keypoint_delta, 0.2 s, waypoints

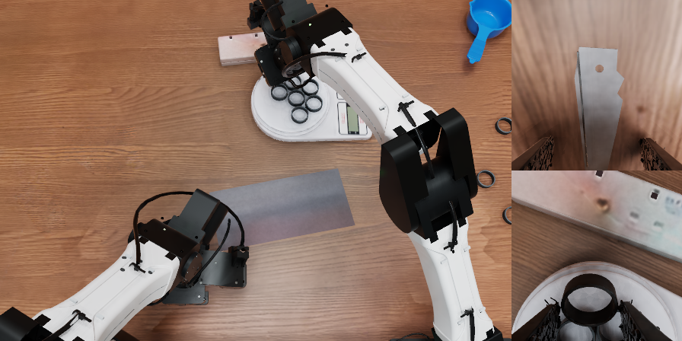R 29 823 496, -19 91 37, 89 0 46, 31. L -122 886 120, 0 100 0, 2 0 -100, 49. Camera 901, -1 94 33, 100 1 0

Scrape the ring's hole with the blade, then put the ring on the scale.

R501521496529503506475503478 L500494501502501496501500505
